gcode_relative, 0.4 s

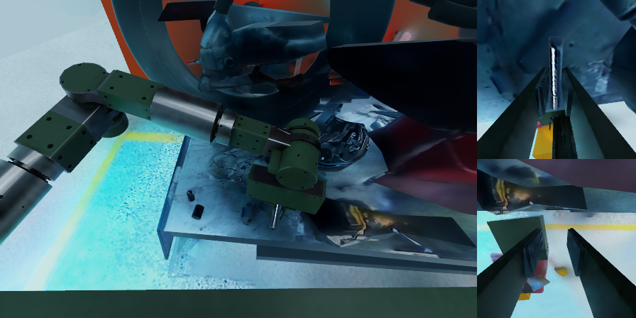R 263 -410 223, 0 0 -100, -10 -99 0, 31. L 388 -103 18, 0 0 -100, -30 -95 0, 16. Base. Head 0 52. Camera 141 -2 555, 61 -1 -79, -1 -100 0

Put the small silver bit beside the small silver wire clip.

T1 G91 G1 X0.0 Y0.0 Z0.0 A0.0 B0.0 C0.0 S29.8
T2 G91 G1 X8.4 Y18.9 Z41.0 A0.0 B0.1 C0.1 S0.0
